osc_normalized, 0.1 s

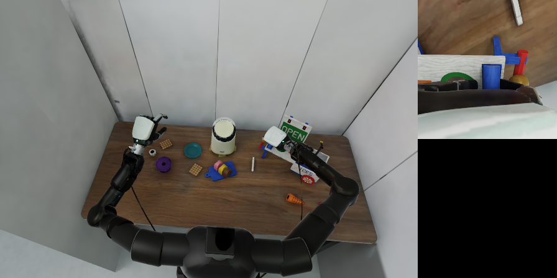R 577 -259 111, 25 -15 -96, 49 87 -2, 28, tips -42 130 170, -41 184 164, -32 123 99, -54 126 97, -74 129 93. L 517 260 314, 67 -55 -50, 50 -15 85, 40, tips 11 123 180, 13 185 175, 16 127 110, 35 129 106, 53 131 102. Camera -137 25 1165, 57 4 -82, 6 -100 0

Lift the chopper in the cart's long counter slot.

[-0.004, 0.004, 0.011, 0.004, -0.010, 0.010, 0.25, 0.000, 0.000, 0.000, 0.000, 0.000, 0.000, 0.000, 0.000, 0.000, 0.000, 0.000, 0.000, 0.000, 0.000, 0.000, 0.000, 0.000, 0.000, 0.000, 0.000, 0.000, 0.06, 0.000, 0.000, 0.000, 0.000, 0.000, 0.000, 0.000, 0.000, 0.000, 0.000, 0.000, 0.000, 0.000, 0.000, 0.000]
